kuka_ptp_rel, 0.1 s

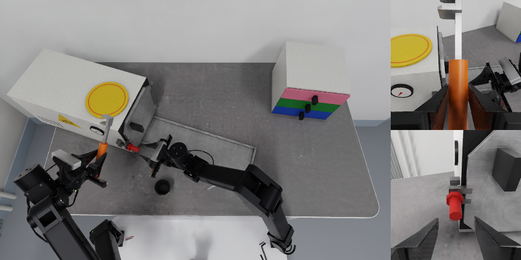R joints 56 118 70 35 -13 -5, 302 199 133, 33 91 -26, 94 -35 0, 42. L joints 41 45 62 -62 58 41, 228 291 311, 81 -42 -40, -45 -89 1, 22. Camera -3 3 982, 42 0 -91, 0 -100 0

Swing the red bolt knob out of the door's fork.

R: PTP_REL {A1 0.88, A2 2.01, A3 2.41, A4 -0.16, A5 1.43, A6 0.50}
R: GRIP(41.6)
L: PTP_REL {A1 0.00, A2 0.11, A3 0.04, A4 -0.12, A5 -0.09, A6 -0.15}
L: GRIP(0.0)
